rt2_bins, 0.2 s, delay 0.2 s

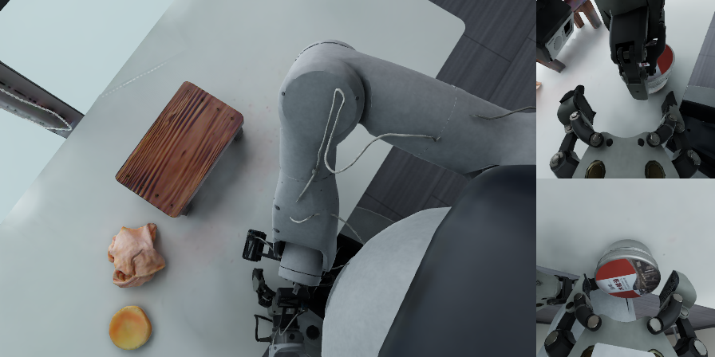R 169 -1 32, -1 -1 -100, 33 -94 0, 120. L 174 61 32, 54 -76 -36, -84 -47 -26, 120. Camera 249 3 917, 8 -13 -99, -85 -53 0

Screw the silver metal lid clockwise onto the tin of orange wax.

0 128 128 128 128 128 126 90 133 126 128 128 128 128 0
